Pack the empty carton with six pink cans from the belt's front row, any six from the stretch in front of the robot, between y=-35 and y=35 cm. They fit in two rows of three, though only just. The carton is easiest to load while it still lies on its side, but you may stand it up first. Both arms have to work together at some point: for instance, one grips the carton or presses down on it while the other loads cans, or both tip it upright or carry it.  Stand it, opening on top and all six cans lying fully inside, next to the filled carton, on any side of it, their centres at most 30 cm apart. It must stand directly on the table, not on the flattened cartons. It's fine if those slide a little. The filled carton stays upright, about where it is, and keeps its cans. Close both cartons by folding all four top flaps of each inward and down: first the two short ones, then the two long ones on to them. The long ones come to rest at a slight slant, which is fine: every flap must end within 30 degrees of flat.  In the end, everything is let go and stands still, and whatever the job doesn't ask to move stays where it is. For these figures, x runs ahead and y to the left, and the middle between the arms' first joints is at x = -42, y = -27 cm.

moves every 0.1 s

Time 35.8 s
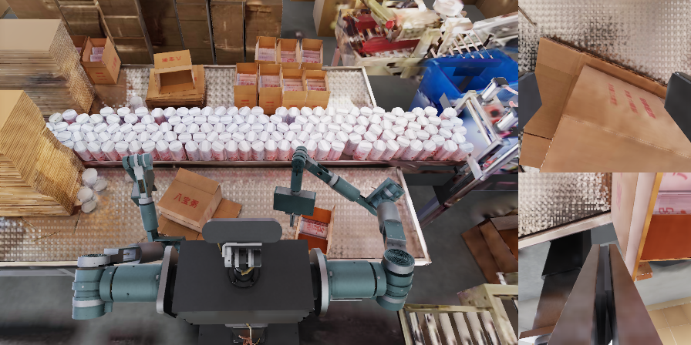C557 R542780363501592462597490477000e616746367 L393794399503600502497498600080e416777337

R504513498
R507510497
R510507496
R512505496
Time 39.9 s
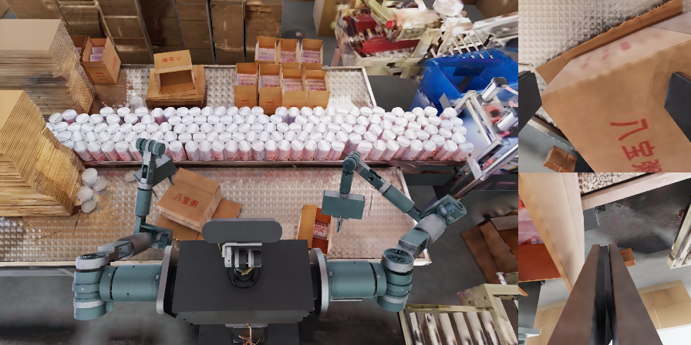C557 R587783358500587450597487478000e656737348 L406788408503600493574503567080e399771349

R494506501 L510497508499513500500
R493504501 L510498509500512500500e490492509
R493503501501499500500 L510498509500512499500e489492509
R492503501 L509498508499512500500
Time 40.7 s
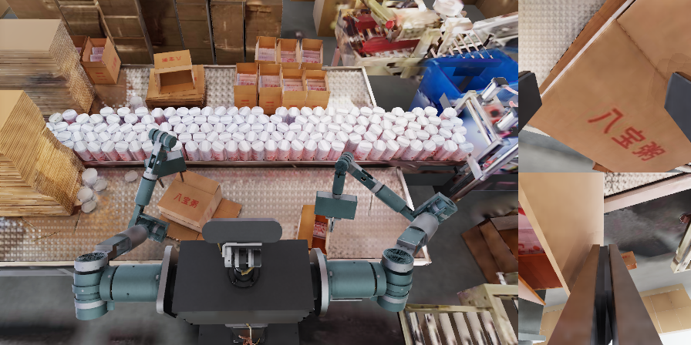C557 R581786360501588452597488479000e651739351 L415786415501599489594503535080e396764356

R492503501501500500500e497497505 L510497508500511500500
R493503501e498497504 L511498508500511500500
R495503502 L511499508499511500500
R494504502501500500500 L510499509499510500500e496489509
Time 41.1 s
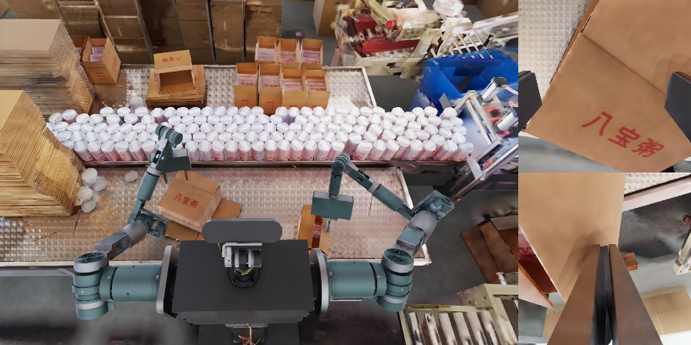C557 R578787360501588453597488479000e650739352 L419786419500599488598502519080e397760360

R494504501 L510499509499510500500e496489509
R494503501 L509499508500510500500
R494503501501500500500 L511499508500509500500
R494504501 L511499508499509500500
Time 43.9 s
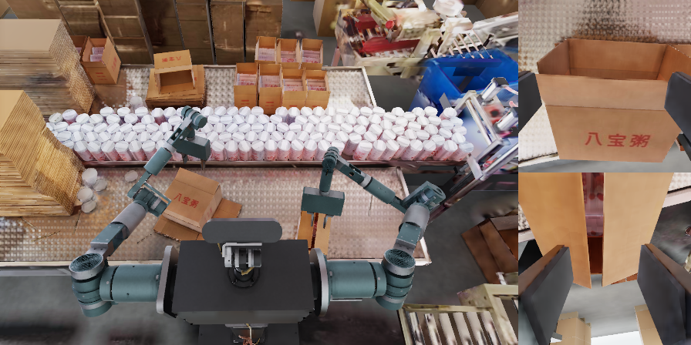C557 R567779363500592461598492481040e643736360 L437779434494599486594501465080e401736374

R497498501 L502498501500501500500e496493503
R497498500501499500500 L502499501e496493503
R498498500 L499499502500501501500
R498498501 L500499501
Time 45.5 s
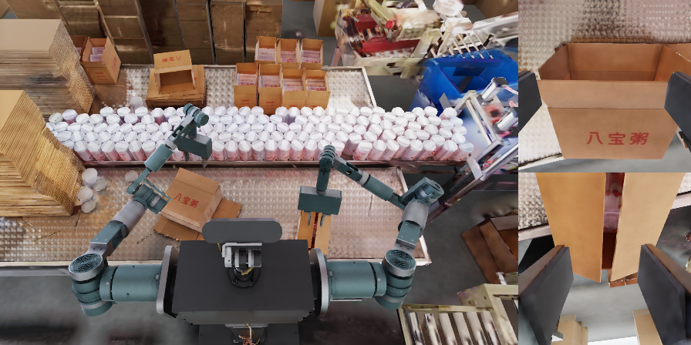C557 R564777363500593463598493483040e641733362 L439777435494599486592500461080e402732376

hold
hold
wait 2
R498501502502500500500e500499500
R490507507504500501500e496499503
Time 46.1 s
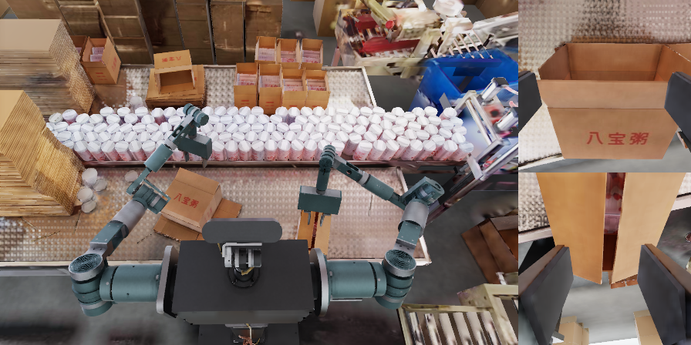C557 R563778364500594465598494482040e640732363 L439777435494599486592500461080e402732376

R480515513507500501500e490500507
R471521520511500501500e483500510
R463525526514500502500e478500513
R457527532517498502500e474499514
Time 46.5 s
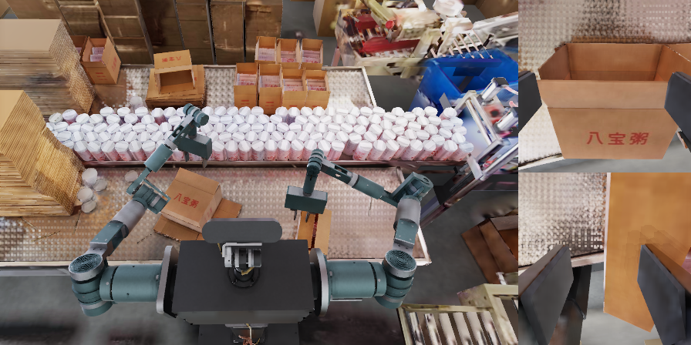C557 R549787374497599484598500481040e633732367 L439777435494599486592500461080e402732376

R449528537521496503500e469497516
R443525539524494505500e466496516
R438521540526491506500e463495516
R433515539527488506500e459493515
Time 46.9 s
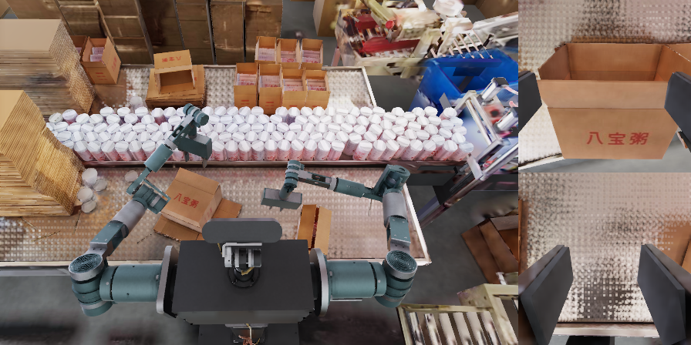C557 R524797392487597520599514494040e618730373 L439777435494599486592500461080e402732376

R427506535528484507500e457491514
R424499527528481508500e457489512
R421492517528479508500e457488509
R419487507527475508500e456488507
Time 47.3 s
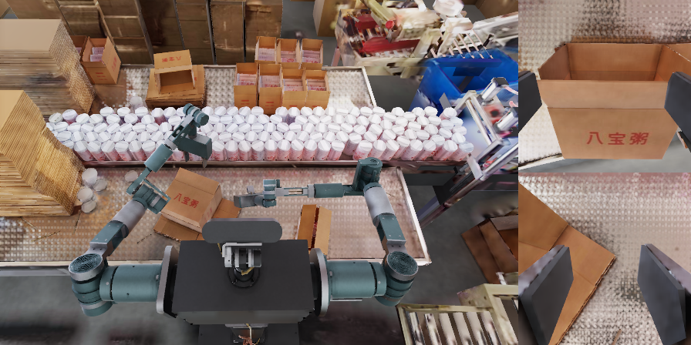C557 R489796403464577552592523531040e600726377 L439777435494599486592500461080e402732376

R420483495526473507500e459487505
R426483484524473506500e460487503
R432484474521473505500e464487501
R443487469519475503500e468488499
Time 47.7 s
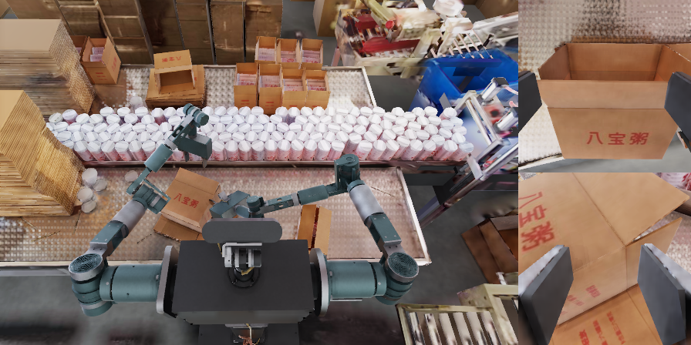C557 R459788395435553554570513570040e584721378 L439777435494599486592500461080e402732376

R453490467516477502500e472489498
R463494470513481501500e478491498
R475497477509486501500e484493498
R487499485505492500500e491496499
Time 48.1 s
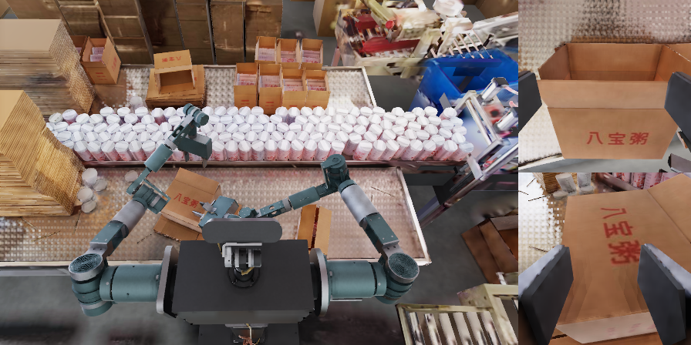C557 R445785383421543544550502587040e576718377 L439777435494599486592500461080e402732376

R496500495502497500500e497498500
hold
hold
hold
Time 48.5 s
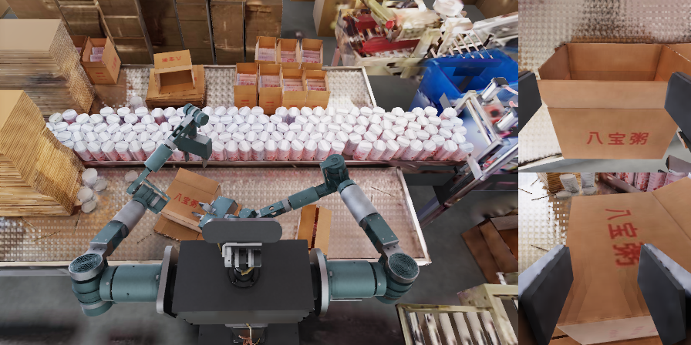C557 R444785383421542544548501588040e575717377 L439777435494599486592500461080e402732376

hold
R501503502 L500503500495501503500
R502505503500501499500 L500506499490501505500
R502506502 L501508499494500503500
R500506500e509520498 L501511500
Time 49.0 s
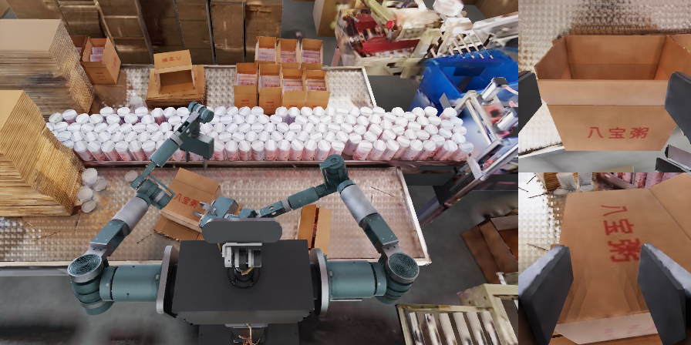C557 R445787384421543544549499587040e575718377 L439780435490597478592500460080e407726377

R500507500e511525497 L500514500499500501500
R501507501 L500514499
R501506500 L501512499499500500500
R500506500 L500512500
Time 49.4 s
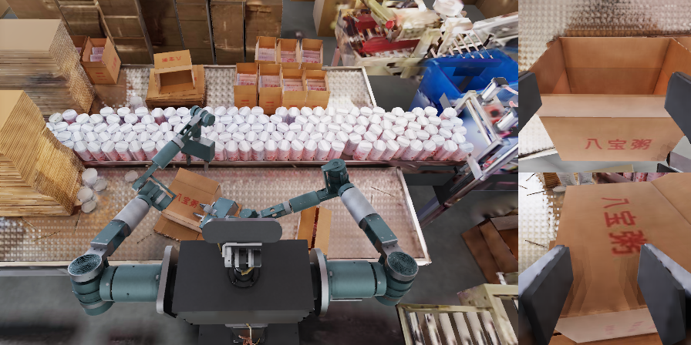C557 R445790384421543544549500587040e578725376 L439785435490597477592500460080e408728377

R500505500e506516496 L500510500499500501500
R500504500e508518496 L500509499
R501504500 L500506500
R500503500 L500506500e498497501
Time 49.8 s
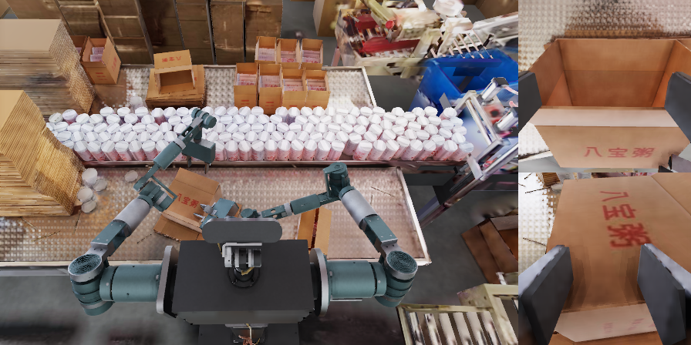C557 R445791384421543544549500587040e580730375 L440789435489596476592500460080e409728377

R500503500 L500506500e498497501
R500503500e505513496 L499506500
R500503499e506515496 L499506500
R500503500 L500505500
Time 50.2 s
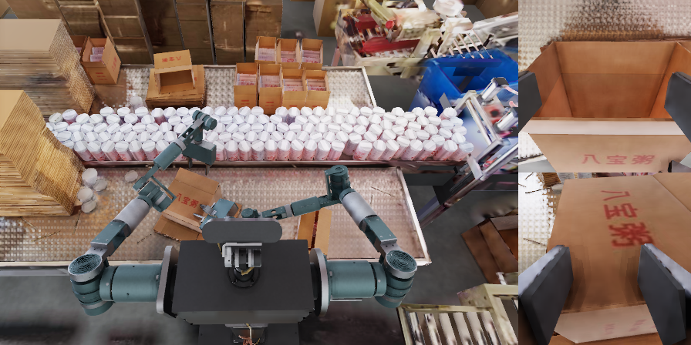C557 R445792384421542544549500587040e581734374 L440791435489596476592501460080e408728377

R500503500 L500505500
R500502500 L500504500
R500502499e505510497 L499504500
R501502500e505512496 L499504500
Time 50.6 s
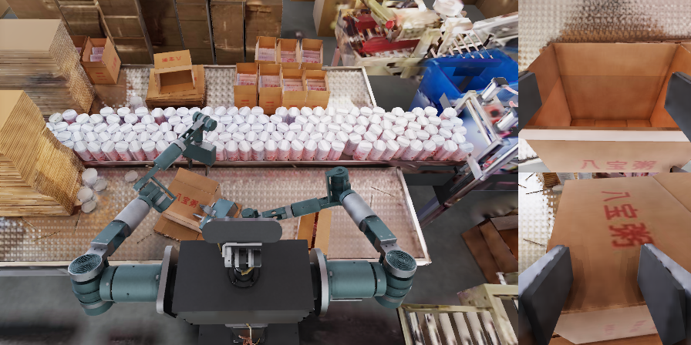C557 R444792384421542544549500587040e581736373 L440793435489596476592501460080e408729377

R501503500 L500503500
R501503499 L500503500
R501502500 L500503500
R500503500 L500502500
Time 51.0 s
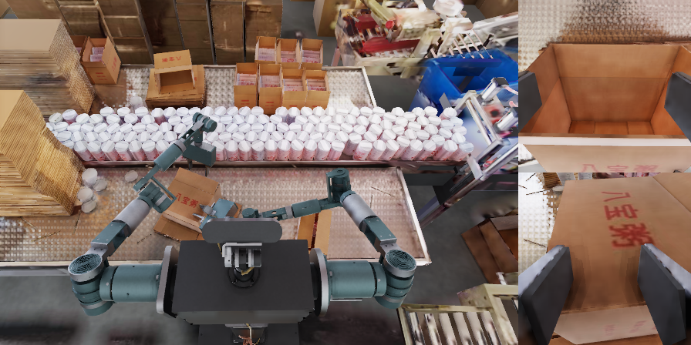C557 R444792384421542544549500587040e582738372 L439794435489596476592501460080e408729377

R500503499e504510496 L500502500e498496502
R501503499e505511496 L500503500e498496502
R501503500 L498502500
R501503500 L499502500
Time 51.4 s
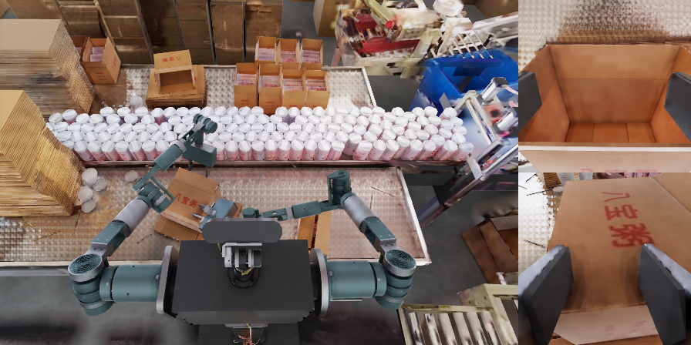C557 R444792384420541544549500587040e583740371 L440795434489596476592501460080e408729377

R501504499 L499503500
R501504499 L500502500
R501503500e504509496 L500502500
R501503500e504510496 L500502500
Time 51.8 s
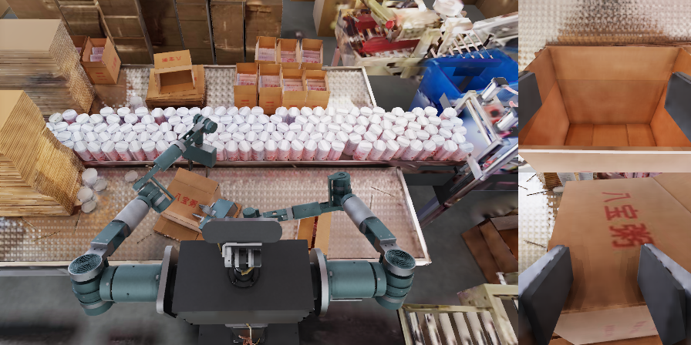C557 R444792384420541544548500587040e583742371 L440796435489596476592501460080e408729377

R502504499
R501503499
R501503500
R501503500
R501503499
R501503499
R501503500
R502503500
R502503499 L497503496499500500487
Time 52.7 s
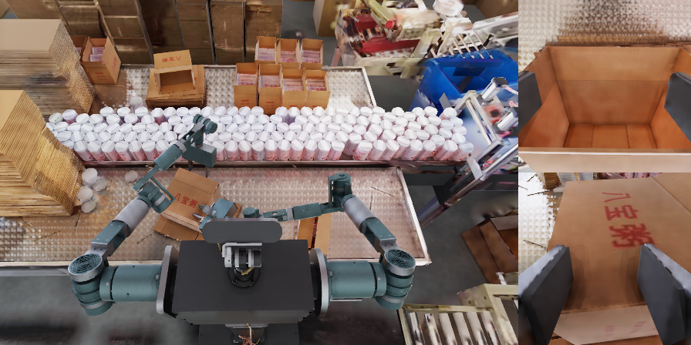C557 R444792384420541544548500587040e584743370 L439796435489596476592501460076e407729377

R501503499 L493506493499500499487
R501503500 L492501492
R501503500 L493495491
R501503499 L495488491
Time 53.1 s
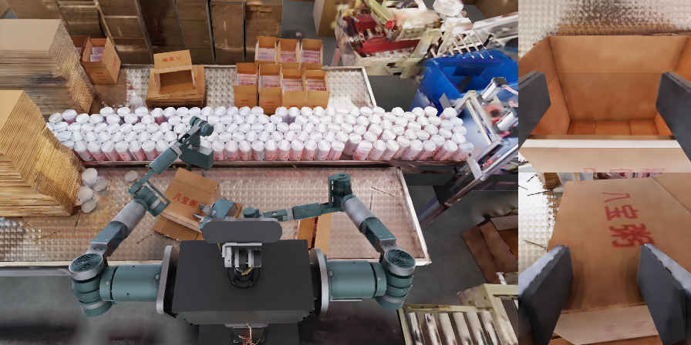C557 R444792384420541544548500587040e584743370 L437795431489596476592500460068e402734375

R502503500 L495482491
R501503500 L495480490
R501503499 L495481490
R502503499 L495487490
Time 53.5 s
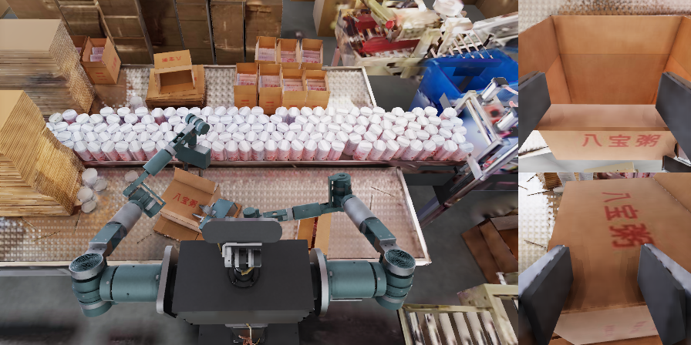C557 R444792384420541544548500588040e584743370 L435787427489596476592500460068e397736375

R501503500 L495493489
R501503500 L496497493
R501503499 L496498493
R501503499 L495496490
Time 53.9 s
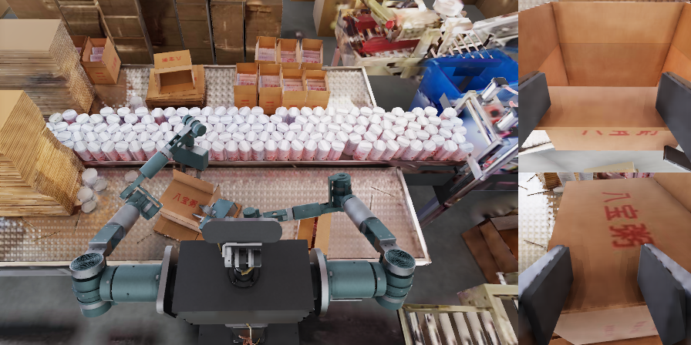C557 R444792384420541544548500587040e584743370 L433785423489596476592500460068e394738373

R502503500 L494497488
R502503500 L494499488
R501503499 L494501488
R501503499 L494502488
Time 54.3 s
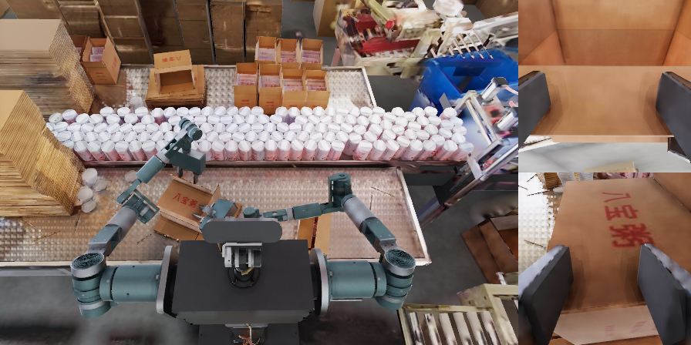C557 R444792384420541544548500588040e584743370 L431785418489596476592500460068e390742371

R502503500 L494504487
R501503500 L495505488
R501503499 L502492504503500499500
R501503499 L508478519506500497500
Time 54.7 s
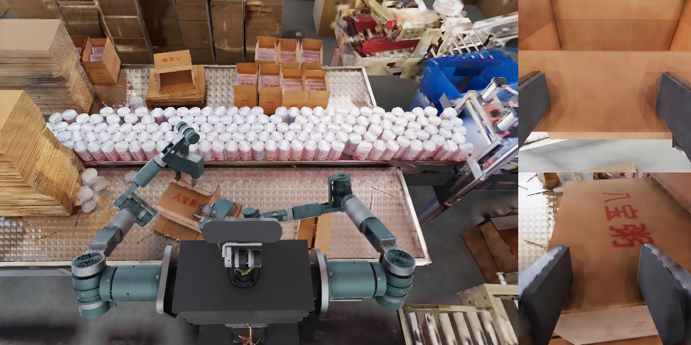C557 R444792384420541544548500587040e584743370 L430784416491597478592500460068e388744370

R501503500 L510472525508500496500
R501503500 L511473524508500497500
R501503499 L506485513505500498500
R502503499 L502495503e504501500
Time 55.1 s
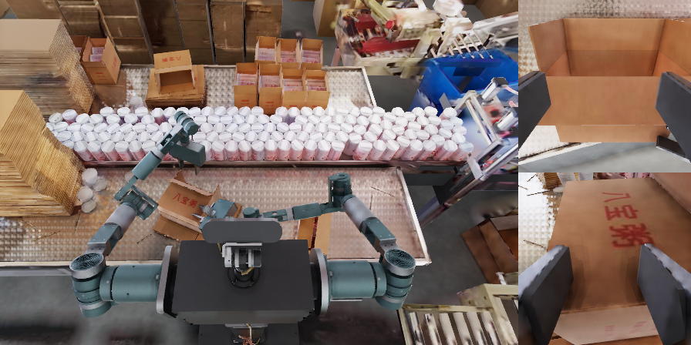C557 R444792384420541544548500587040e584743370 L433775424495599487592500460068e390738373

R502503500 Le504503499
R501503499
R501503499
R501503500
R501503500
R502503499
R502503499 L501502505501498500500e502501500
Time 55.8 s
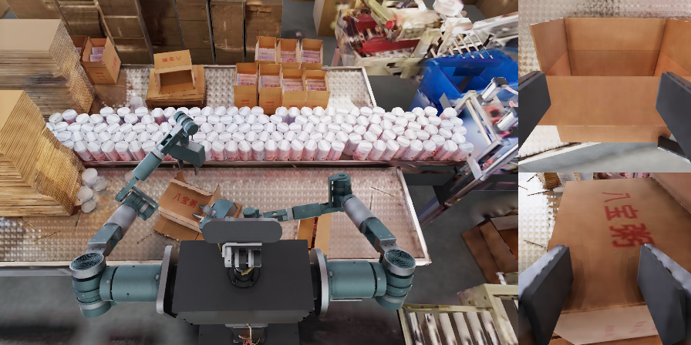C557 R444792384420541544548500587040e584743370 L433775425495599488592500461068e391740372

R501503500 L503508518505494498500e505505498
R501503500 L503515534509489495500e508510496
R501503499 L501522546512485494500e512515494
R501503499 L496526551514484495500e515517492
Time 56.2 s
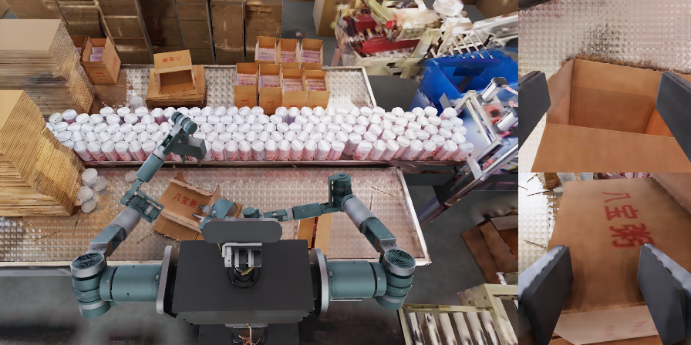C557 R444792384420541544548500588040e584743370 L433782441502600504598499478068e394744370

R501503500 L490529551514483497500e516518491
R501503500 L485529545513485499500e515516491
R502503499 L484528537511488499500e514515491
R502503499 L485524526507491500500e511511492
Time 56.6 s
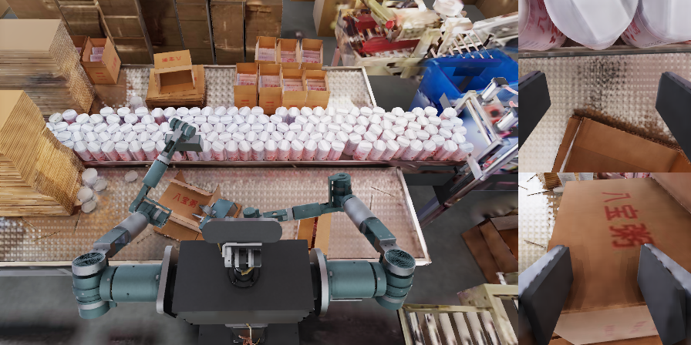C557 R444792384420541544548500588040e584743370 L427794460500597523600500498068e400750367

R501503500 L491515513504495501500e507506496
R501503500 L497505504e503503498
R501503499
R501503499
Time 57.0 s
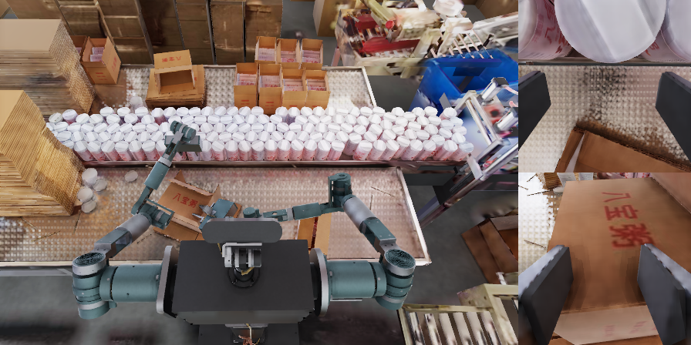C557 R444792384420541544548500588040e584743370 L425796462499597525600501501068e401752366

R502503500
R501503499
R501503499
R502503500
R501503500
R501503500
R502503499 L500506502
R501503499 L500511504
R501503499 L499514504
R502503500 L499511504499500499500
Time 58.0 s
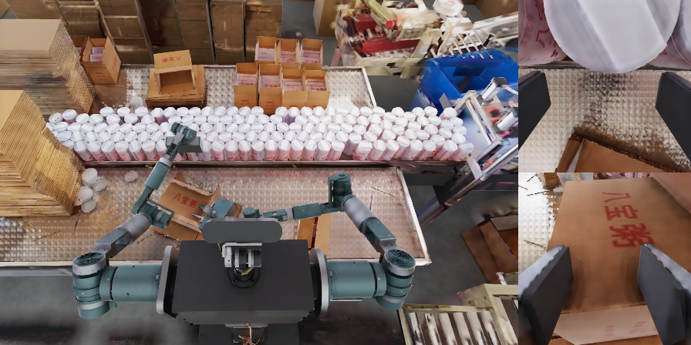C557 R444792384420541544548500587040e584743370 L425801463499597525600500502068e401752366

R501503500 L499509506e494492505
R501503499 L499509508e493491506
R502503499 L498505510
R501503500 L498501512
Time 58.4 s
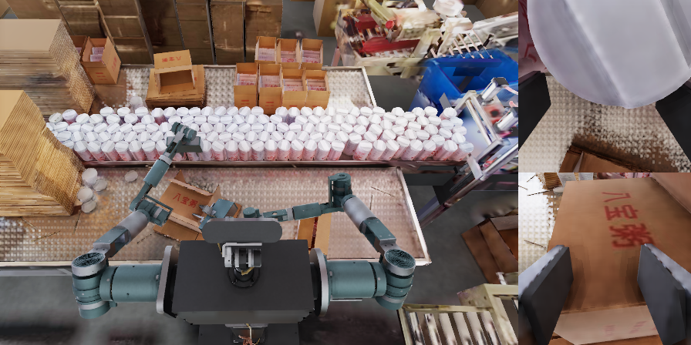C557 R444792384420541544548500587040e584743370 L424804467500597524600500502068e401748368

R501503500 L500499514
R502503500 L500500514
R501503499 L500500514
R501503499 L500499514
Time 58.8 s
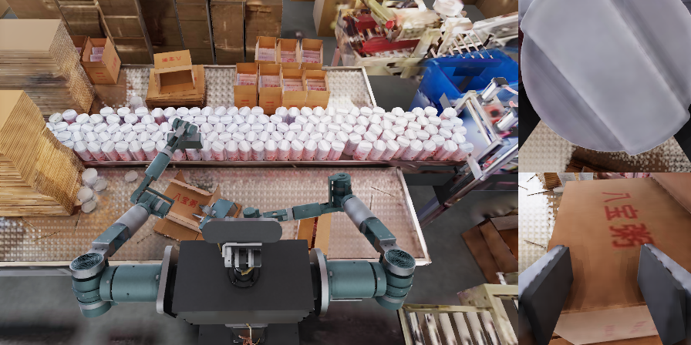C557 R444792384420541544548500587040e584743370 L424805473500597524600500501068e403740372

R501503500 L500499514
R501503500 L500499510
R502503499 L500498504e498489504
R502503500 Le496496502
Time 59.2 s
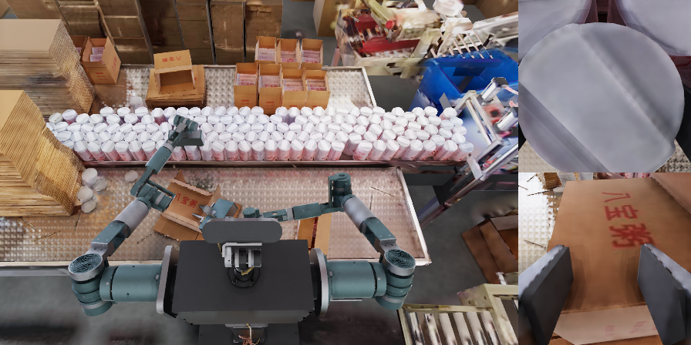C557 R444792384420541544548500587040e584743370 L425804476500597524600500501067e405733375

R501503500 L498500500500500501460
R501503499 L499500500500499500460
R501503499 L500500500500500500460
R501503500 L500500500500500500460
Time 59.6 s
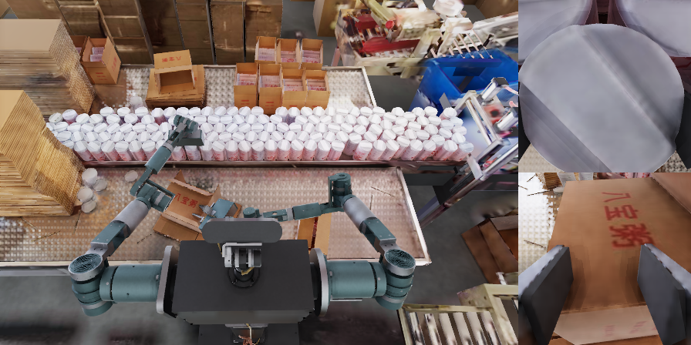C557 R444792384420541544548500587040e584743370 L425804476500597524600500502062e404733375

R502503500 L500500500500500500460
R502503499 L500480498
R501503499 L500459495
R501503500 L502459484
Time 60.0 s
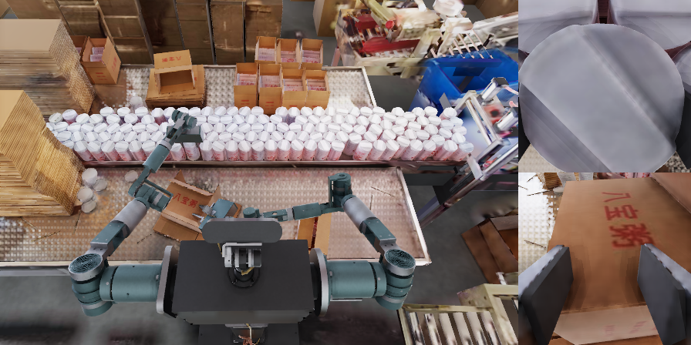C557 R444792384420541544548500588040e584743370 L425793474500597524600500502061e402734375

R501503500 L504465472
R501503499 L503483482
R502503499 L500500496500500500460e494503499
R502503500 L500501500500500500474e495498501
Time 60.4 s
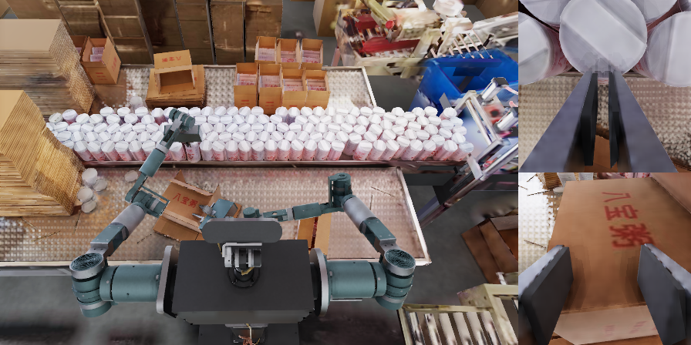C557 R444792384420541544548500588040e584743370 L426787468500597524600500501003e398740373

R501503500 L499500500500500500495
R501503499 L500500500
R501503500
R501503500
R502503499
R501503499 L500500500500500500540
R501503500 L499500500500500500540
